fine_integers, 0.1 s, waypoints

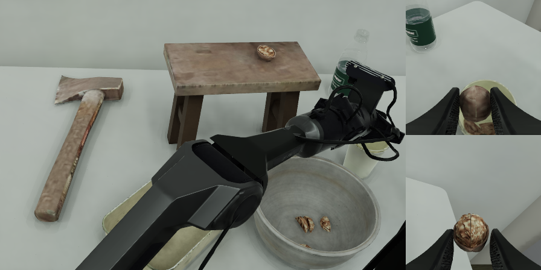R 370 -418 201, 85 -50 -19, -33 -76 56, 31. L 434 -244 135, 60 -62 -50, -68 -73 9, 27. Camera -234 214 718, 72 -17 -68, -12 -98 13
36971,-41828,20107,20020,717,13955,3062,43375,-24374,13451,22519,-8276,12450,2655

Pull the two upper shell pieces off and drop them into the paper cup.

36946,-41867,20143,19957,672,13991,1848,43260,-26065,12639,21832,-9059,13128,1600
